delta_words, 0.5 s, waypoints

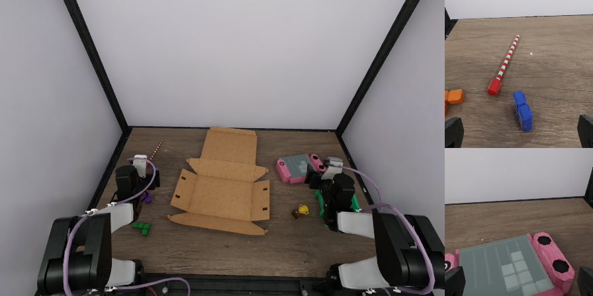R 385 663 514, 10 21 97, 99 1 -10, 75. L -288 690 515, -2 41 91, 100 2 1, 77. Camera 804, 1 73 68, 100 -1 0

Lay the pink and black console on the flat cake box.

R right 47 down 21 away 72 tipnear 32 ccw 13 tipright 2 close 14 L left 69 down 13 near 45 tipnear 33 tipright 2 close 18
